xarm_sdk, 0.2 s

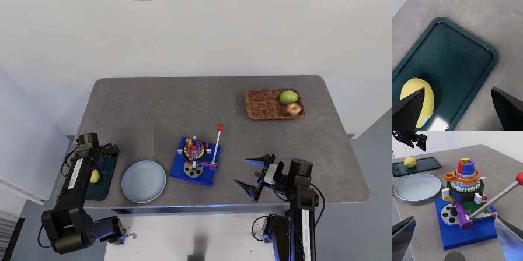R 173 -183 245, 47 82 -32, 87 -50 0, 83. L 298 402 123, 43 30 -85, 53 -85 -3, 70. Camera -121 -34 986, 53 2 -85, -1 -100 -3
right.set_servo_cartesian([173.5, -182.8, 245.3, 179.9, -71.2, 60.0])
right.set_gripper_position(832)
left.set_servo_cartesian([298.4, 402.0, 122.6, -178.2, -31.4, 31.4])
left.set_gripper_position(700)

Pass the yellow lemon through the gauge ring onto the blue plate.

right.set_servo_cartesian([173.8, -183.1, 245.1, 180.0, -71.2, 59.9])
right.set_gripper_position(840)
left.set_servo_cartesian([273.8, 418.4, 109.3, -179.2, -31.0, 34.7])
left.set_gripper_position(714)
